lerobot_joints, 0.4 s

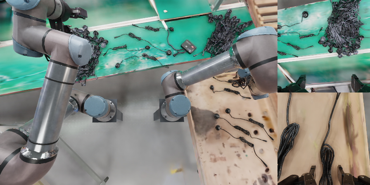R joints 11 -49 105 -145 -89 11, 247 -785 -99, 1 1 -100, 100 1 1, 45. L joints 71 -127 111 -104 -81 -16, 373 287 443, 53 -1 -85, -1 100 -2, 88. Camera -108 0 986, 23 -1 -97, -1 -100 0
{"right_j1.pos": 10.9, "right_j2.pos": -49.2, "right_j3.pos": 105.5, "right_j4.pos": -145.4, "right_j5.pos": -89.5, "right_j6.pos": 11.0, "right_grip.pos": 52, "left_j1.pos": 71.4, "left_j2.pos": -127.5, "left_j3.pos": 111.1, "left_j4.pos": -103.5, "left_j5.pos": -81.2, "left_j6.pos": -16.3, "left_grip.pos": 100}

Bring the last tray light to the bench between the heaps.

{"right_j1.pos": 10.9, "right_j2.pos": -48.6, "right_j3.pos": 105.7, "right_j4.pos": -146.3, "right_j5.pos": -89.4, "right_j6.pos": 11.1, "right_grip.pos": 52, "left_j1.pos": 71.4, "left_j2.pos": -127.5, "left_j3.pos": 111.1, "left_j4.pos": -103.5, "left_j5.pos": -81.2, "left_j6.pos": -16.3, "left_grip.pos": 100}
